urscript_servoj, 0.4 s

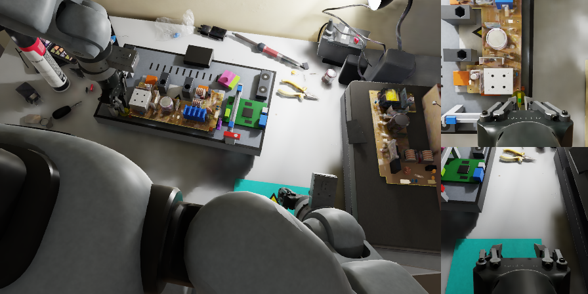R joints 21 -31 -113 138 68 -20 24, 216 -352 78, 51 2 -86, 3 -100 -1, 59. L joints 136 64 -66 -110 -72 41 18, 363 124 87, 0 0 -100, -100 5 0, 16. Camera -36 -206 865, 39 7 -92, 17 -99 0
servoj([0.3600, -0.5479, -1.9717, 2.4109, 1.1913, -0.3485, 0.4204]) # right
rq_move(108) # right
servoj([2.3703, 1.1220, -1.1487, -1.9249, -1.2580, 0.7198, 0.3132]) # left
rq_move(215) # left

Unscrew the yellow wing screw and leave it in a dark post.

rq_move(106) # right
servoj([2.2706, 1.1858, -1.0791, -1.9443, -1.3257, 0.6496, 0.3278]) # left
rq_move(213) # left
